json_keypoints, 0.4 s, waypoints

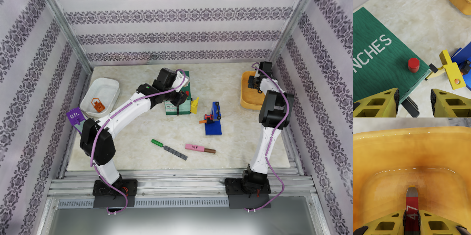R 571 -441 45, 60 -15 -79, -25 -97 -1, 12. L 379 -7 216, 50 -49 -71, -70 -71 0, 32. Camera -162 3 957, 49 1 -87, -1 -100 -2
{"right": {"points": [499.1, -422.9, 140.1, 574.6, -425.4, 45.5, 566.6, -456.3, 45.4]}, "left": {"points": [318.9, 52.2, 301.4, 360.6, -25.7, 216.0, 397.0, 11.4, 215.8]}}

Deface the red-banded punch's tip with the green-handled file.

{"right": {"points": [493.0, -421.8, 115.1, 564.1, -423.5, 17.2, 556.8, -452.7, 17.1]}, "left": {"points": [318.9, 52.2, 301.4, 360.4, -25.8, 216.1, 397.1, 11.6, 215.8]}}
